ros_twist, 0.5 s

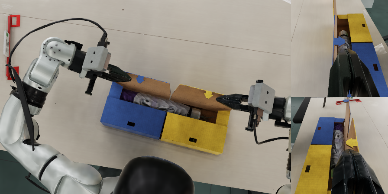R 283 -87 180, -8 93 -36, 100 9 1, 0. L 261 136 175, 7 -93 -35, -100 -7 0, 0. Camera 77 26 922, 21 7 -98, 33 -95 0

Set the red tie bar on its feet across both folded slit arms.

right_twist: {linear: {x: 0.002, y: -0.012, z: 0.001}, angular: {x: 0.00, y: 0.00, z: 0.00}}
right_gripper: {position: 0.000}
left_twist: {linear: {x: -0.001, y: 0.012, z: 0.001}, angular: {x: 0.00, y: 0.00, z: 0.00}}
left_gripper: {position: 0.000}
